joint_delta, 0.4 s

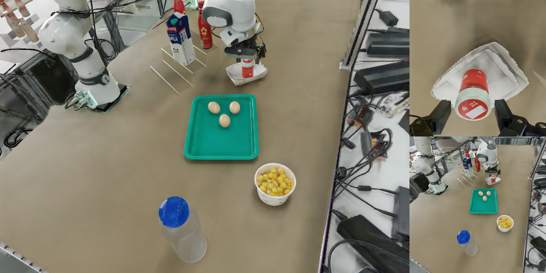R joints 13 31 12 -107 22 142 92, 584 331 82, -3 36 -93, -100 -9 0, 64. Camera 880 -597 728, -35 55 -76, 90 41 -12

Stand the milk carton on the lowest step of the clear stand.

R487447497512469407464501
